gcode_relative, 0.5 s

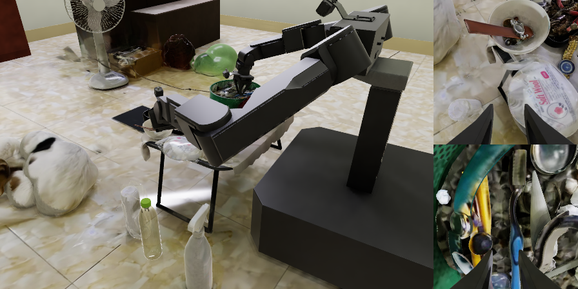R 528 -293 51, 7 13 -99, 82 -57 -1, 27. L 517 290 127, 53 -36 -77, -56 -83 0, 32. Camera -177 1059 675, 45 -73 -52, -85 -53 0

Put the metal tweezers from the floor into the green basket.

T1 G91 G1 X-46.1 Y91.2 Z36.1 A-1.5 B0.4 C-14.2 S27.1
T2 G91 G1 X0.0 Y0.0 Z0.0 A0.0 B0.0 C0.0 S33.3
